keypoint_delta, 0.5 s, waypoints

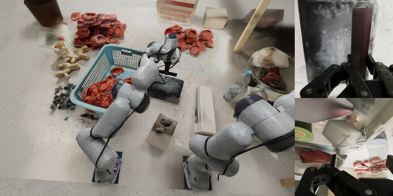R 833 887 528, 1 73 69, -100 1 0, 88. L 154 967 863, 1 100 0, 30 0 95, 31. Camera 1167, -1 85 53, 100 1 0

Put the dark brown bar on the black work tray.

L517600498495500470512500529
